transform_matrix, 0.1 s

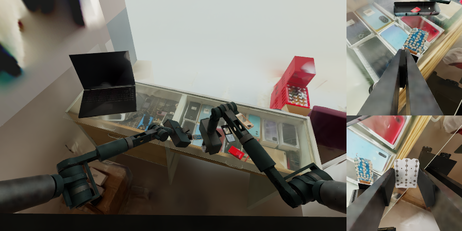R 525 -156 47, 1 -1 -100, -97 -26 0, 34. L 612 -70 23, 32 -62 -71, -89 -46 0, 0. Base. Camera 108 2 832, 63 2 -78, 1 -100 -1
right matrix: 0.261 -0.965 0.006 0.525 -0.965 -0.261 -0.006 -0.156 0.008 -0.004 -1.000 0.047; gripper: 0.034
left matrix: 0.327 -0.888 0.323 0.612 -0.634 -0.460 -0.622 -0.070 0.701 -0.001 -0.714 0.023; gripper: 0.000
base: 0.000 0.000 0.000

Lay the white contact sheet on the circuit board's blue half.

right matrix: 0.181 -0.983 0.006 0.559 -0.983 -0.181 -0.009 -0.158 0.010 -0.004 -1.000 0.044; gripper: 0.032
left matrix: 0.338 -0.888 0.312 0.611 -0.646 -0.460 -0.609 -0.069 0.684 0.004 -0.729 0.020
